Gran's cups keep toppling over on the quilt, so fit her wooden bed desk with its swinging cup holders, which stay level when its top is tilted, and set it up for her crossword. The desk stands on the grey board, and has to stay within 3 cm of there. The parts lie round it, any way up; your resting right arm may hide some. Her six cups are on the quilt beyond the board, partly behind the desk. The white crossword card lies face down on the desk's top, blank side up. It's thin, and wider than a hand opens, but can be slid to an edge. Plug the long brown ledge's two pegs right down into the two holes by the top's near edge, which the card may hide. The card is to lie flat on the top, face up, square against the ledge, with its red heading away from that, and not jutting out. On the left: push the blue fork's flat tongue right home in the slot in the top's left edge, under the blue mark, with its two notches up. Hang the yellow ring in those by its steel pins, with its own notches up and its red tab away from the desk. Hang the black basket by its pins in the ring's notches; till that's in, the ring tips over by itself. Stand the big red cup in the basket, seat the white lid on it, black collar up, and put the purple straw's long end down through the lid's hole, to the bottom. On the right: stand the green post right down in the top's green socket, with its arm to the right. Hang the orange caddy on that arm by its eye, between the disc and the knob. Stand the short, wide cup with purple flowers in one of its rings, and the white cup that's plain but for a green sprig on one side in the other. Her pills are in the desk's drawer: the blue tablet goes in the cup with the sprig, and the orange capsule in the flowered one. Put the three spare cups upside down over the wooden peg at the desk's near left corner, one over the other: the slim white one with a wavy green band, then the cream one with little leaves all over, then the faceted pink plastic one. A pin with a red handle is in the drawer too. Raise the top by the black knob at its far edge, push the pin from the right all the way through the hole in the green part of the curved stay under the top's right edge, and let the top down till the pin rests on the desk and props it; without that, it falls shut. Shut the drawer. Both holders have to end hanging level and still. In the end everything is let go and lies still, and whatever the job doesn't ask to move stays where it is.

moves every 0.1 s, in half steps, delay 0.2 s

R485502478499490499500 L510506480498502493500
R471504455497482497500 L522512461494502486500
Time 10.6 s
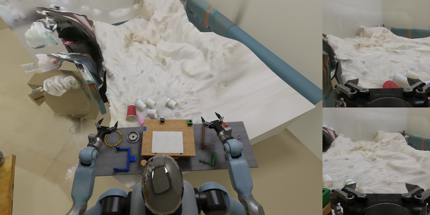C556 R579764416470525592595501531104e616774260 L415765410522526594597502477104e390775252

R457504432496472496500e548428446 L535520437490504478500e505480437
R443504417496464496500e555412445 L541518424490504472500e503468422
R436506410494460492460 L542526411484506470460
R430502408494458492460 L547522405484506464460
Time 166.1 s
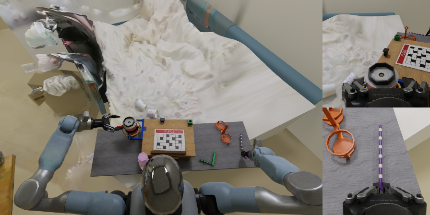C556 R635795353506593537598500483007e620656268 L441747391582549530535499406084e363709280

R499484501
R499486501
R497492503
R497496503
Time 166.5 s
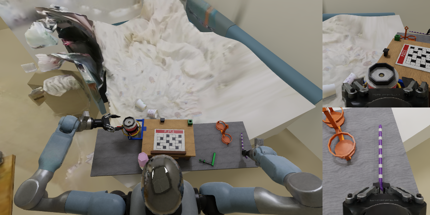C556 R635793353506593537598500483007e618654267 L441747391582549530535499406084e363709280

hold
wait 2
R507484517505488488494 L483500495500506503500
R513470533510474480494 L465500491500512506500
R507452558515460468494 L444500493500512508500
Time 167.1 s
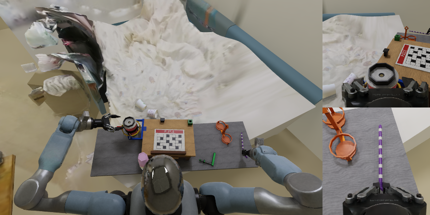C556 R635791354508592538599497486007e617653266 L440747390582549528533499406084e363709280

R502440569518452462494 L437500492501514511500
R484430577519448458494 L442500493501512511500
R473426578517448457494 L450500496500510508500
R453426576518448459494 L472500499499506504500
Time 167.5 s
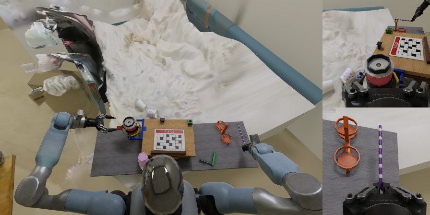C556 R636777370518582555592466520007e614650266 L429747387581555519521501402084e364707283

R446428572516450461494 L487502502
R436432566514454464494 L497502500
R429434565514456467494e487490502
R421436561514456467494e490492502
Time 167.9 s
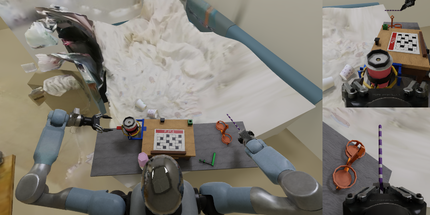C556 R626762384518570570567440544007e610647266 L426746387581556517520501402084e364706285

R420436557514458467493
R415438553514462469493
R411442549514464469493
R406444545511464470493
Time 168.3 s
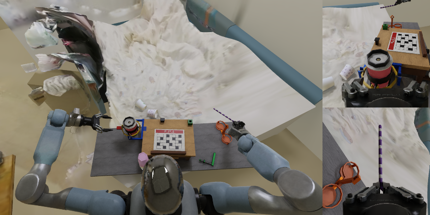C556 R612750395512560579540424551007e607644268 L426746387581556517520501402084e364706285

R405448544511464470493
R403448542513464471493e488490519
R402452538513466471493e488492519
R401450535513468471493
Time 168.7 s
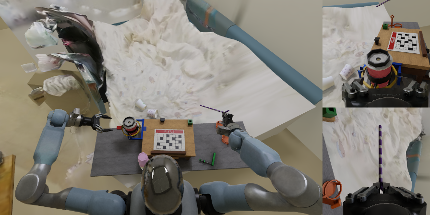C556 R593739404503550586508414550007e602641271 L426747387581557517520501402084e364706285

R398452533513468471493
R395454530513468471493
R395458527513468474493
R392458524514468472493e476488527
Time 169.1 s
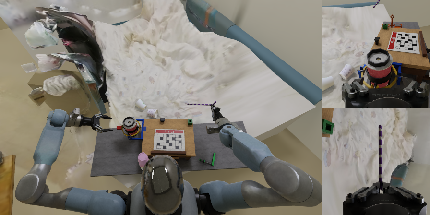C556 R573728411493543590479411540007e598638276 L426747387581557517520501402084e364706285

R394458523514470472493e474488525
R391458520514470472493
R392460519514470472493
R390462515515470471493
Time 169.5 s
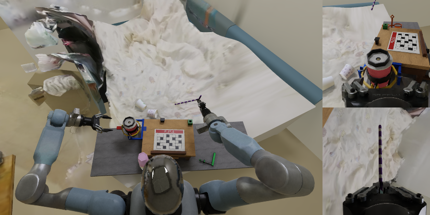C556 R551720415480537591454414524007e590634281 L426747387581557517520501402084e364706285

R390464512517470472493 Le500488497
R387468506517470472493e470492524 Le500488497
R388470505516470474493e480496525
R385472499516470474493 L503498503
